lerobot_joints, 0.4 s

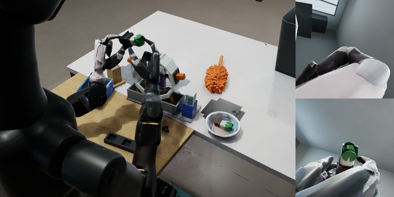R joints -33 4 16 -3 28 -7 2, 429 7 357, -13 62 77, 94 -17 29, 47, tips -13 82 169, -12 140 177, -20 99 121, -39 101 117, -57 106 111. L joints -32 12 -29 -4 49 8 57, 441 71 346, 68 -61 41, -18 41 89, 19, tips 8 103 163, 7 144 175, 24 114 117, 31 107 108, 55 106 110. Camera -214 -485 834, 62 44 -65, 57 -82 -2
{"right_j1.pos": -32.8, "right_j2.pos": 4.3, "right_j3.pos": 15.9, "right_j4.pos": -3.3, "right_j5.pos": 27.6, "right_j6.pos": -7.0, "right_j7.pos": 2.2, "right_grip.pos": 59, "right_thumb_x.pos": -13.5, "right_thumb_y.pos": 82.2, "right_thumb_z.pos": 169.4, "right_index_x.pos": -11.9, "right_index_y.pos": 139.5, "right_index_z.pos": 176.5, "right_middle_x.pos": -20.1, "right_middle_y.pos": 98.5, "right_middle_z.pos": 121.2, "right_ring_x.pos": -39.3, "right_ring_y.pos": 100.6, "right_ring_z.pos": 116.9, "right_little_x.pos": -57.1, "right_little_y.pos": 106.4, "right_little_z.pos": 111.2, "left_j1.pos": -32.4, "left_j2.pos": 12.5, "left_j3.pos": -29.2, "left_j4.pos": -4.5, "left_j5.pos": 49.1, "left_j6.pos": 8.4, "left_j7.pos": 57.3, "left_grip.pos": 23, "left_thumb_x.pos": 8.0, "left_thumb_y.pos": 102.5, "left_thumb_z.pos": 162.7, "left_index_x.pos": 7.0, "left_index_y.pos": 144.4, "left_index_z.pos": 174.8, "left_middle_x.pos": 24.0, "left_middle_y.pos": 113.7, "left_middle_z.pos": 116.9, "left_ring_x.pos": 30.9, "left_ring_y.pos": 106.5, "left_ring_z.pos": 108.3, "left_little_x.pos": 54.8, "left_little_y.pos": 106.0, "left_little_z.pos": 110.1}

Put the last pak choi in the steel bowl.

{"right_j1.pos": -34.0, "right_j2.pos": 4.8, "right_j3.pos": 16.7, "right_j4.pos": -4.5, "right_j5.pos": 27.0, "right_j6.pos": -5.1, "right_j7.pos": -0.2, "right_grip.pos": 65, "right_thumb_x.pos": -13.5, "right_thumb_y.pos": 82.4, "right_thumb_z.pos": 169.3, "right_index_x.pos": -11.9, "right_index_y.pos": 139.3, "right_index_z.pos": 176.5, "right_middle_x.pos": -20.1, "right_middle_y.pos": 98.5, "right_middle_z.pos": 121.2, "right_ring_x.pos": -39.3, "right_ring_y.pos": 100.6, "right_ring_z.pos": 116.9, "right_little_x.pos": -57.1, "right_little_y.pos": 106.4, "right_little_z.pos": 111.2, "left_j1.pos": -32.4, "left_j2.pos": 12.5, "left_j3.pos": -29.2, "left_j4.pos": -4.5, "left_j5.pos": 49.1, "left_j6.pos": 8.4, "left_j7.pos": 57.3, "left_grip.pos": 0, "left_thumb_x.pos": 8.0, "left_thumb_y.pos": 102.5, "left_thumb_z.pos": 162.8, "left_index_x.pos": 7.0, "left_index_y.pos": 144.3, "left_index_z.pos": 174.8, "left_middle_x.pos": 24.0, "left_middle_y.pos": 113.7, "left_middle_z.pos": 116.9, "left_ring_x.pos": 30.9, "left_ring_y.pos": 106.5, "left_ring_z.pos": 108.3, "left_little_x.pos": 54.8, "left_little_y.pos": 106.1, "left_little_z.pos": 110.0}
